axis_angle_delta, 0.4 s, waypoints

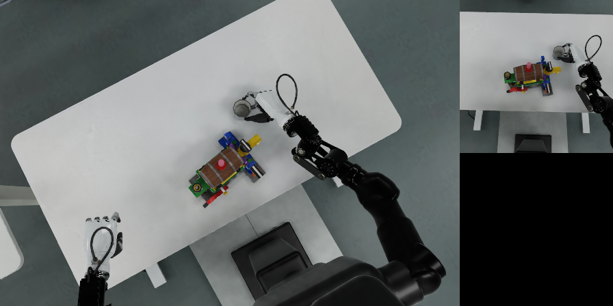R 571 -131 63, 37 86 -34, 93 -37 7, 56, tips -68 122 184, -64 189 194, -65 125 143, -84 131 131, -103 137 120. L 417 346 255, 3 -38 -93, 92 -35 17, 26, tips 38 114 195, 42 173 210, 45 124 155, 66 127 146, 87 134 139. Camera 343 54 1395, 9 -5 -99, -48 -88 0

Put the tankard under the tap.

right position: -9.5 -3.2 -0.8; rotation: -0.01 -0.18 0.98 3.4; gripper: 1.0; index: 0.0 0.0 0.0
left position: 0.0 0.0 0.0; rotation: -0.46 0.25 0.85 0.1; gripper: 3.2; thumb: 0.0 0.0 0.0; index: 0.0 -0.1 0.0
